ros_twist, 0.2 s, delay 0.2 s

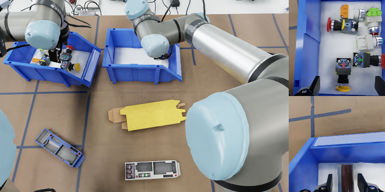R 709 -91 67, 15 -35 -92, -98 6 -18, 43. L 660 330 139, 5 26 -96, 99 -16 0, 87. Camera 152 2 771, 44 -1 -90, -2 -100 0

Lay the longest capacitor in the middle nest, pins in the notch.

right_twist: {linear: {x: 0.000, y: -0.003, z: 0.001}, angular: {x: 0.01, y: 0.01, z: 0.00}}
right_gripper: {position: 0.013}
left_twist: {linear: {x: 0.000, y: 0.000, z: 0.000}, angular: {x: 0.00, y: 0.00, z: 0.00}}
left_gripper: {position: 0.088}
